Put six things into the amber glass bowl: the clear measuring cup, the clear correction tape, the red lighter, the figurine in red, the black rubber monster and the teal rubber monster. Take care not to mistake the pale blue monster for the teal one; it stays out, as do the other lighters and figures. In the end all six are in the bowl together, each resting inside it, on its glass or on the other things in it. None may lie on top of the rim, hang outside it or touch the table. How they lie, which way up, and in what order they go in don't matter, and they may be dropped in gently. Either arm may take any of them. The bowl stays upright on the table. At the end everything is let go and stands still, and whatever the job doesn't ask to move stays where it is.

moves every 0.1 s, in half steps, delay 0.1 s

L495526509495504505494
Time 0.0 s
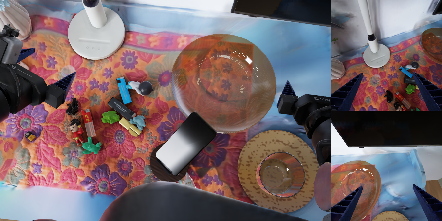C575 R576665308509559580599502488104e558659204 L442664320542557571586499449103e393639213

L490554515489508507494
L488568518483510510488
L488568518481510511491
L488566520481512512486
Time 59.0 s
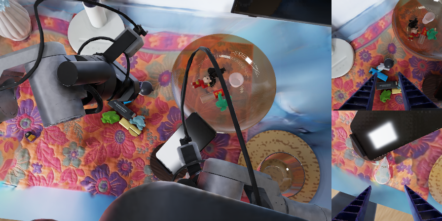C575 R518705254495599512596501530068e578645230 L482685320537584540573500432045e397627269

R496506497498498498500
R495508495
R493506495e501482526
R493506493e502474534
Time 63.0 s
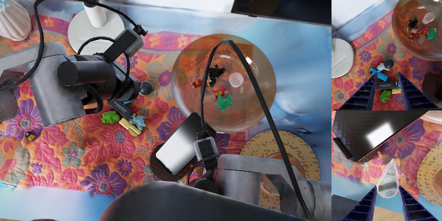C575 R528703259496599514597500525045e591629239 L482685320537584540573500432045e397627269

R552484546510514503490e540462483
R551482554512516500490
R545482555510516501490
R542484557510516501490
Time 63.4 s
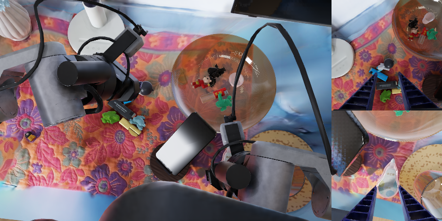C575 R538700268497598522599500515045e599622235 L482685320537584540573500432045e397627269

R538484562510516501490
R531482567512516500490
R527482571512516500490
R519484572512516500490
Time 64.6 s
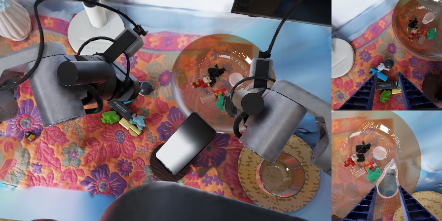C575 R549700309506590543599501484045e593624241 L482685320537584540573500432045e397627269

R508554545504508498490
R508548533
R507540525e474522503
R506522515500500500525e484516500
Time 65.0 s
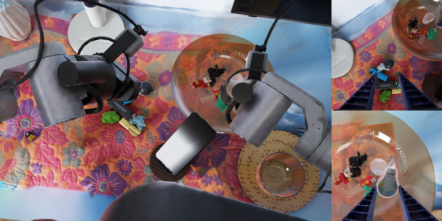C575 R550709317509589545598500480045e587629243 L482685320537584540573500432045e397627269

R502510504500502502525
R502502500500502500521
hold
hold
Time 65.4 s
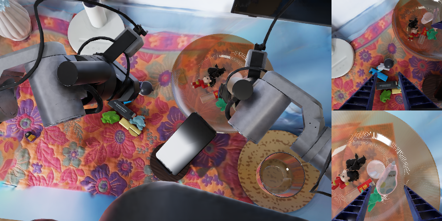C575 R550711318509589545598500480068e586630243 L482685320537584540573500432045e397627269

hold
hold
R500464498
R499426494
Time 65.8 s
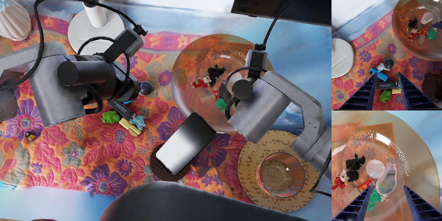C575 R551710317510590543598500479068e587629243 L482685320537584540573500432045e397627269

R493402489502498502506
R489406475502498502506
R488422467502498500514
R485434464502498500511e515490492
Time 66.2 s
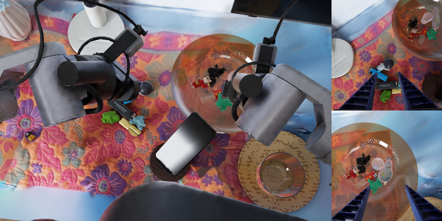C575 R550694313510589544598500479075e591624243 L482685320537584540573500432045e397627269

R487440459500498500518e513492492
R488442457500500502513
R491442461502500500516
R489442463502498500510
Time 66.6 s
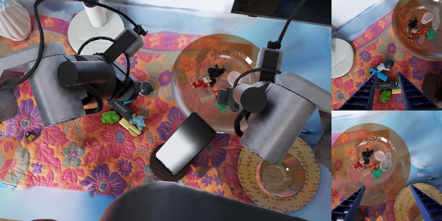C575 R548682305510589544598500478096e594622242 L482685320537584540573500432045e397627269

R491464479502498500506
R496486497e507482505
Re504486503
hold
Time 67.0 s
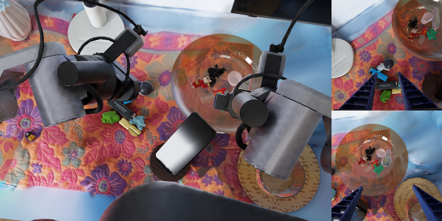C575 R547677301510589545598500479103e596619242 L482685320537584540573500432045e397627269

hold
hold
hold
hold
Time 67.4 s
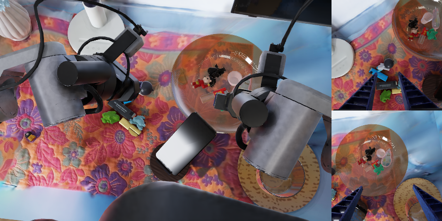C575 R547676301510589545598500479103e596618243 L482685320537584540573500432045e397627269

hold
hold
hold
hold
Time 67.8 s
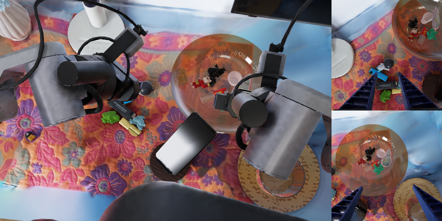C575 R547676301510589545598500479103e596618243 L482685320537584540573500432045e397627269

hold
hold
hold
hold
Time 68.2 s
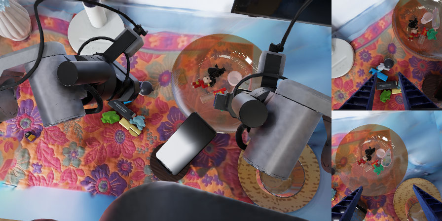C575 R547676301510589545598500479103e596618243 L482685320537584540573500432045e397627269

done
